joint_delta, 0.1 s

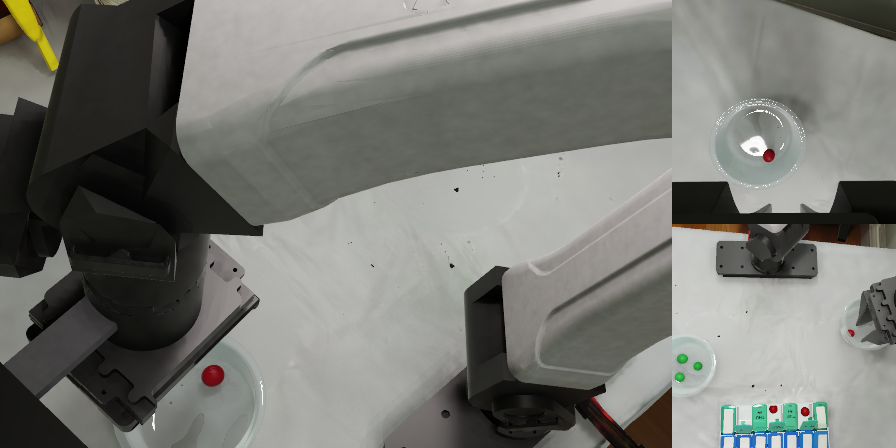R joints 48 74 53 -58 -3 -52, 165 145 103, 9 19 -98, 98 17 13, 25. Camera -21 186 558, 34 -29 -89, -64 -76 0

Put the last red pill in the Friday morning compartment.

R581578558417515405501
